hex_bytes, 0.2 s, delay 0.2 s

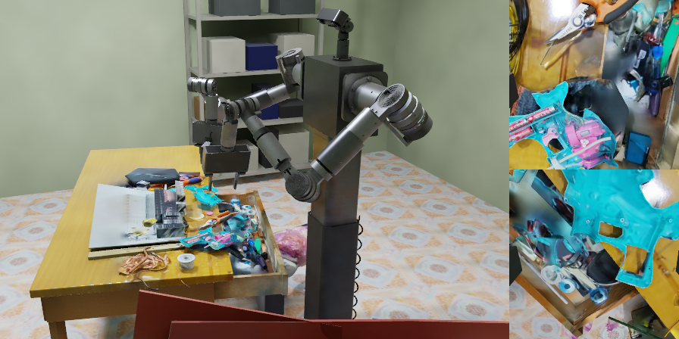R -170 681 1950, -3 100 -4, -89 -1 47, 80. L -110 673 1678, -13 95 27, 96 5 29, 80. Camera 855, 0 34 94, 100 0 0

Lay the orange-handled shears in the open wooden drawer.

83D7C87CB7F27DA86C0087AA7FC7AD7F97D27F2000
